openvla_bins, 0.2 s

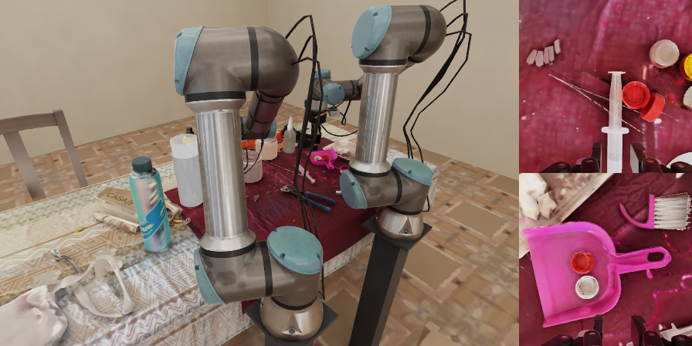R 240 -117 1378, 0 87 50, -3 50 -87, 30. L -145 49 1189, 1 86 51, -72 36 -60, 31. Camera 688, 0 -86 -50

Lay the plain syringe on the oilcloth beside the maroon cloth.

128 128 128 128 128 128 86 128 129 129 128 128 128 91
